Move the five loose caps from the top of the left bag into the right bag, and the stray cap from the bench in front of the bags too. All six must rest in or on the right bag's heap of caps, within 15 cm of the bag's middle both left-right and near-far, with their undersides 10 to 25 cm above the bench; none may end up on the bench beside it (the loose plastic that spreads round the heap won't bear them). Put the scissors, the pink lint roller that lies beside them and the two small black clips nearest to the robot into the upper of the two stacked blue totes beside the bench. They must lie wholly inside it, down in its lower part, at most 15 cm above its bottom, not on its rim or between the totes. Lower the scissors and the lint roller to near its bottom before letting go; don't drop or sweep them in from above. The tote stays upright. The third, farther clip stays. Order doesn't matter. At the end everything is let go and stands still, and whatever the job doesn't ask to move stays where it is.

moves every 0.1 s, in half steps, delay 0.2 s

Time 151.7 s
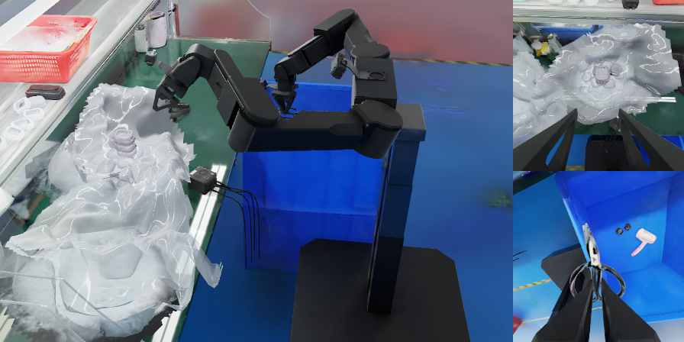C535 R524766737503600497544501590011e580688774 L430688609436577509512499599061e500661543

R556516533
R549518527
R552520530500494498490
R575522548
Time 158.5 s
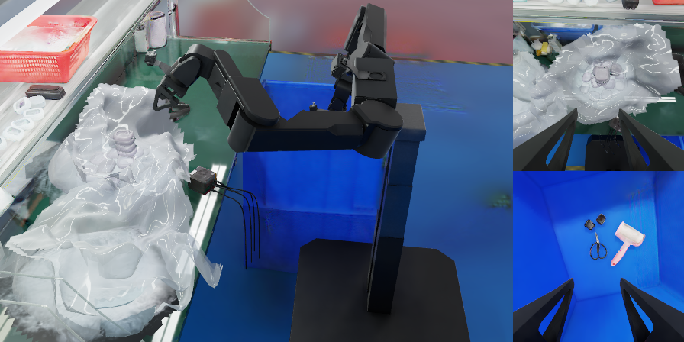C535 R569809766480598508538501593068e594687775 L430688609436577509512499599061e500661543

R494492507
R498496501
hold
hold
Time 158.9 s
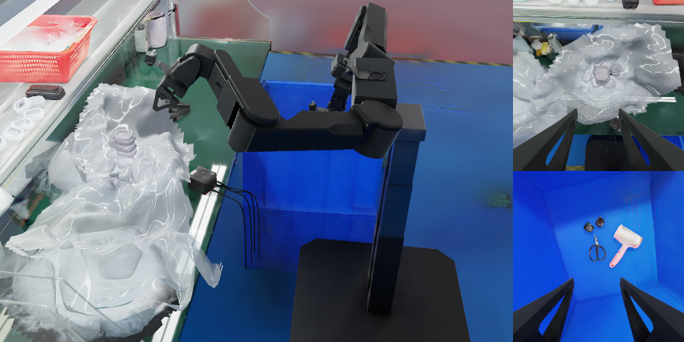C535 R568808767478597509538500593068e594687775 L430688609436577509512499599061e500661543

hold
hold
hold
hold
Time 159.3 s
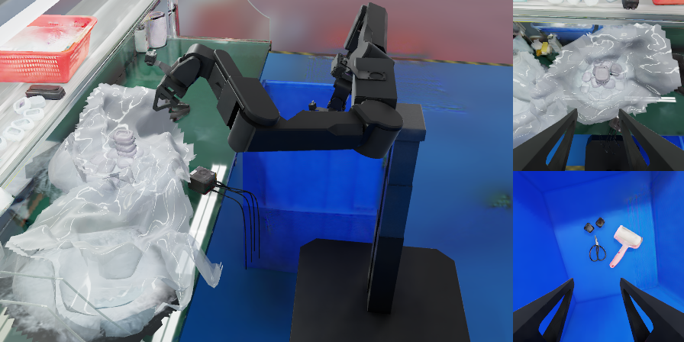C535 R568808767478597509538500593068e594687774 L430688609436577509512499599061e500661543

hold
hold
hold
hold
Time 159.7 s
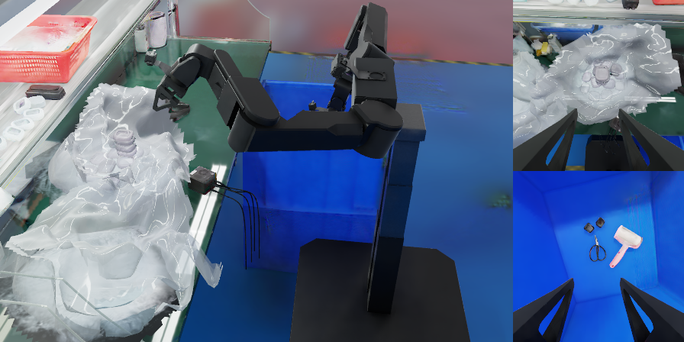C535 R568808767478597509538500593068e594687774 L430688609436577509512499599061e500661543

hold
hold
hold
hold
